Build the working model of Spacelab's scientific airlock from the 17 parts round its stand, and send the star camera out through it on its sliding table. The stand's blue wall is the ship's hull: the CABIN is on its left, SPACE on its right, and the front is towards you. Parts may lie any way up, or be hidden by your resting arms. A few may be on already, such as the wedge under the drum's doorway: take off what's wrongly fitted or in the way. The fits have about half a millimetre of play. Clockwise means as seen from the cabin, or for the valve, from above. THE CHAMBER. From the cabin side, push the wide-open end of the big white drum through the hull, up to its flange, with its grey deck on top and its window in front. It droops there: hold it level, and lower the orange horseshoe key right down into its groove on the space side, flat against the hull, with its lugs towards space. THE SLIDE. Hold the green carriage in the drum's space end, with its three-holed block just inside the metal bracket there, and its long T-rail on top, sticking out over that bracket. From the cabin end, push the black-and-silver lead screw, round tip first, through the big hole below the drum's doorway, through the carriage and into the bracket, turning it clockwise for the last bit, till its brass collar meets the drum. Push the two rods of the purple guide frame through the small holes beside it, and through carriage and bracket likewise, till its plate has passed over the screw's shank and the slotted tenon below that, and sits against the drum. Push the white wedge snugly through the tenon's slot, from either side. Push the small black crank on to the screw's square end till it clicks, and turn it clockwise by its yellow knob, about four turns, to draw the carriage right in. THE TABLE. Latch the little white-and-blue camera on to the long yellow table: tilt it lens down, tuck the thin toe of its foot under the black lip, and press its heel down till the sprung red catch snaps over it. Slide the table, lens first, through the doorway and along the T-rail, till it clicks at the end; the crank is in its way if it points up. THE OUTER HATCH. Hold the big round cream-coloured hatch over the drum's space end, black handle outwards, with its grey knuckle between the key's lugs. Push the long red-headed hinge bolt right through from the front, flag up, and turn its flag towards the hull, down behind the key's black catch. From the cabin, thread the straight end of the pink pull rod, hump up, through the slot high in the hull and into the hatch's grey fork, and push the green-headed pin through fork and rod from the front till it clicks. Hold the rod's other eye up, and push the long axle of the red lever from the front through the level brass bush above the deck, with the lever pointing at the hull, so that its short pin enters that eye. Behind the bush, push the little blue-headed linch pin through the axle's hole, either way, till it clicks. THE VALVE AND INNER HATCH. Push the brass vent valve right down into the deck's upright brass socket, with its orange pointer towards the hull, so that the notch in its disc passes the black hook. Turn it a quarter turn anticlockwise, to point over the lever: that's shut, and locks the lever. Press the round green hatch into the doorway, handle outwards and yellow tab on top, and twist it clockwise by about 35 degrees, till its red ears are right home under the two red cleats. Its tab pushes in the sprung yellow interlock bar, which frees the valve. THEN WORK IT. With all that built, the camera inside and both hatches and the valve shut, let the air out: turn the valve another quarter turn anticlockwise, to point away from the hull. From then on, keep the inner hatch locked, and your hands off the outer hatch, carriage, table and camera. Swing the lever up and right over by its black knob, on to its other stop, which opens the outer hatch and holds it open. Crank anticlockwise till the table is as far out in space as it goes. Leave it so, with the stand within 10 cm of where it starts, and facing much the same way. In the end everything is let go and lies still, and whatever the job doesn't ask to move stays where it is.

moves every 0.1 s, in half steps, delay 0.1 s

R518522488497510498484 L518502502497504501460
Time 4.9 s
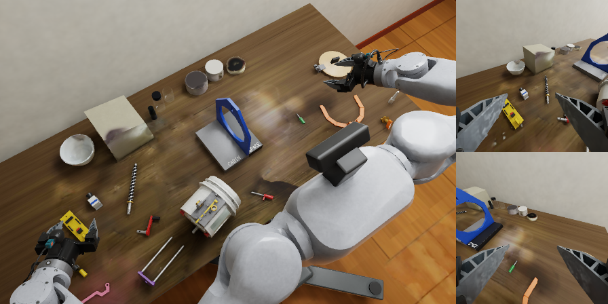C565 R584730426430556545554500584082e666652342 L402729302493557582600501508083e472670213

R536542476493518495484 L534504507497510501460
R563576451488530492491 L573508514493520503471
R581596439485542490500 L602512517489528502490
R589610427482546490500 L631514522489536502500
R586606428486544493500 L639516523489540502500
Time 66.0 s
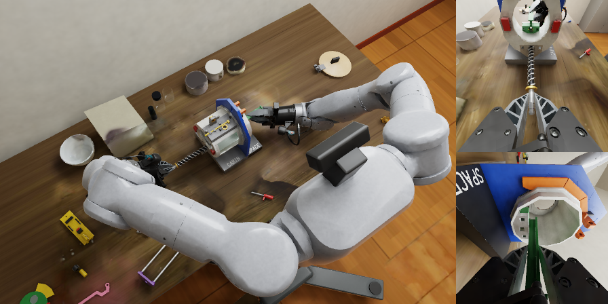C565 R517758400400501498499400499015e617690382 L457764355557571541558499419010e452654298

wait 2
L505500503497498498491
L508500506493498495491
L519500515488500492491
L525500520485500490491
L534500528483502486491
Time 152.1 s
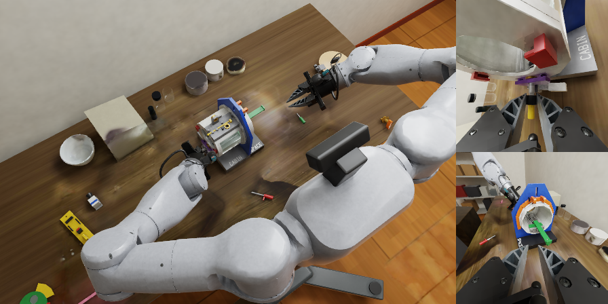C565 R550741401415546474471500596016e645661375 L478766372506569572549561437016e447674268

L509496504
L506498502
L506498502
L506498502
L506498502
L506498502
L506498502
L506498502
L503498502
L502498501
L502498501500500500514
L502500501500500500513
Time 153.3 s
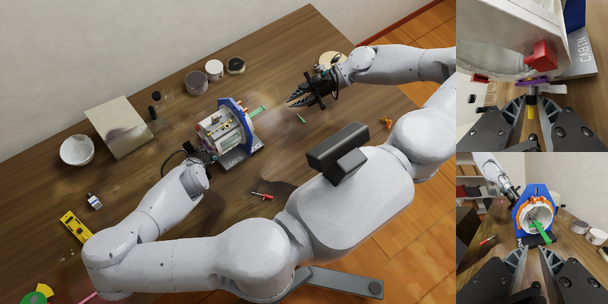C565 R550741401415546474471500596016e645661375 L479766372506569572549561437018e447674269

L502500501500500500510
L492502497
L491504496
L492504497
L494502498
L494502498
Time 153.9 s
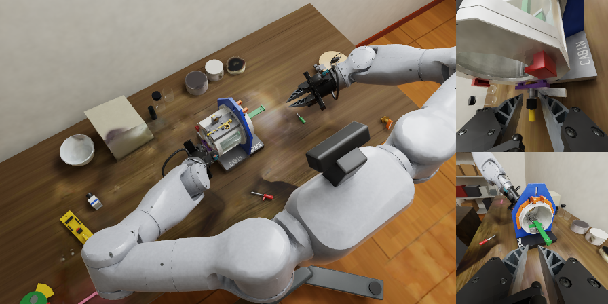C565 R550741401415546474471500596016e645661375 L479765372507569572549561437028e447674269

hold
hold
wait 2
L499496497
L500492493
L501484484
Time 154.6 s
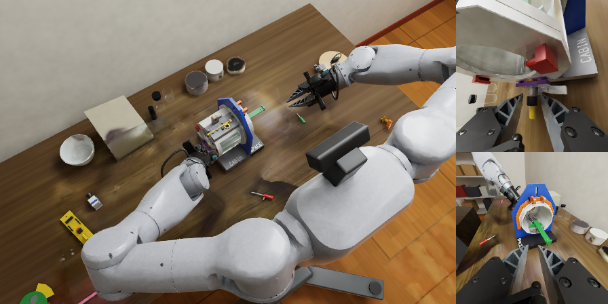C565 R550741401415546474471500596016e645661375 L479765371506569572549561437028e447673267

L500478478
L498474474
L496470471501502498500
L490480476498504482500
L483492486494508467500
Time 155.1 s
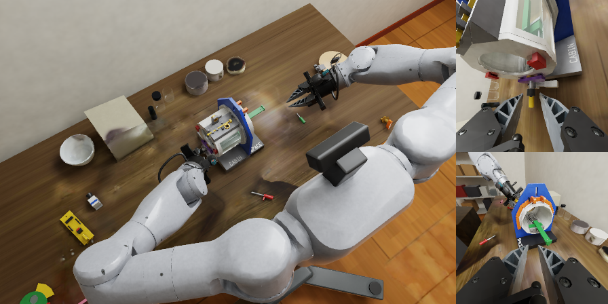C565 R550741401415546474471500596016e645661375 L479760364513569571552556435028e447670263

L461508500487510448500
L452518510483514433500
L444522518481514439506
L450528517478516444506
L467522513484512460500
